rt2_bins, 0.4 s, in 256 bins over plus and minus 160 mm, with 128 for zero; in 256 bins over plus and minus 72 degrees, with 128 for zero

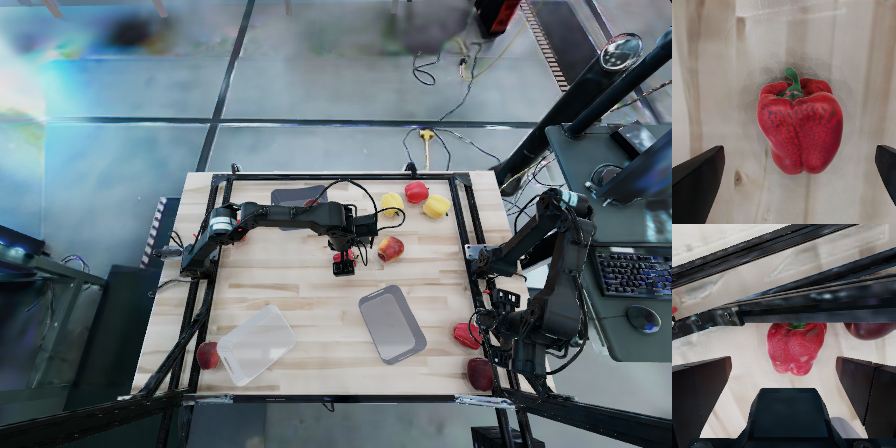R -196 -396 123, 0 0 -100, -95 30 0, 80. L 34 -7 99, 1 -14 -99, -100 -6 0, 79. Camera -254 15 932, 42 0 -91, 0 -100 -1

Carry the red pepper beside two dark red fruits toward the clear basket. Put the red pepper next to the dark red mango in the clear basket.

0 118 146 86 127 129 128 1 126 128 97 128 128 128 0
